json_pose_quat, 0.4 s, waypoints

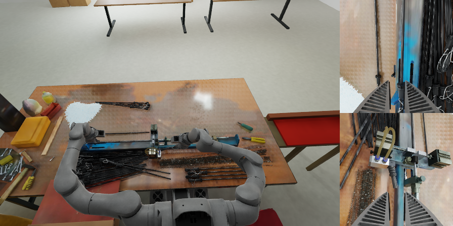R 506 41 200, 30 43 -85, 94 1 34, 28. L 581 611 211, 37 14 -92, -93 0 -37, 26. Camera -119 66 1295, 65 -1 -76, -4 -100 -2
{"right": {"position": [0.506, 0.041, 0.200], "rotation": [0.033, -0.648, -0.712, -0.269], "gripper": 0.028}, "left": {"position": [0.581, 0.611, 0.211], "rotation": [0.182, -0.702, 0.683, -0.085], "gripper": 0.026}}

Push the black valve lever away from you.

{"right": {"position": [0.507, 0.039, 0.202], "rotation": [0.032, -0.650, -0.709, -0.270], "gripper": 0.030}, "left": {"position": [0.581, 0.614, 0.213], "rotation": [0.185, -0.700, 0.685, -0.082], "gripper": 0.028}}
